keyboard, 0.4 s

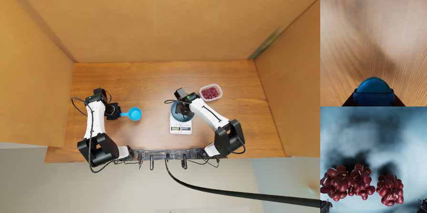R 154 815 238, 3 100 4, 97 -2 -23, 70. L -267 772 209, 20 98 1, -7 1 100, 23. Camera 898, 0 95 33, 100 1 0

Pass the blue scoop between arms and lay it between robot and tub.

R> a10 r34 s2 k1 j2 x6 L> d42 r12 w8 e5 x4
